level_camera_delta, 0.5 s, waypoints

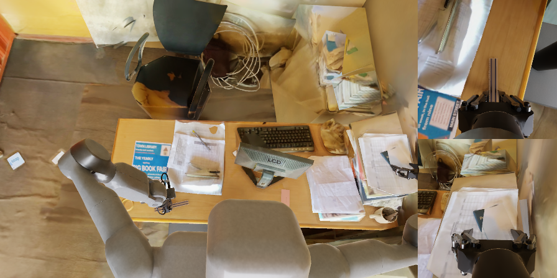R 843 1280 403, -9 78 62, 100 4 8, 88. L -177 1452 255, 15 99 3, 23 0 -97, 21. Camera 1465, 0 93 38, 100 0 0

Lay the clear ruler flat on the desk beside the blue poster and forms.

R501500500500500500501 L500501499500500500515
